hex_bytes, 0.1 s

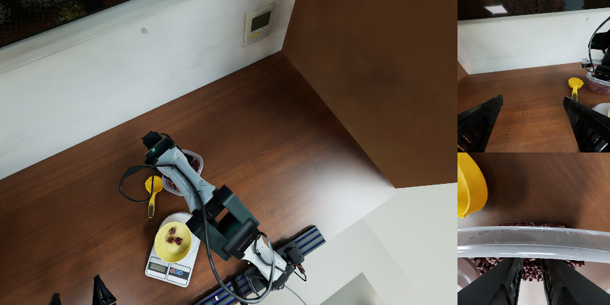R -171 686 134, -2 100 0, 40 1 92, 25. L -384 543 -197, -41 11 91, 91 9 40, 96. Camera 718, 0 95 30, 100 0 0

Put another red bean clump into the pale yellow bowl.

800800800800800800CBC800800800800800800000
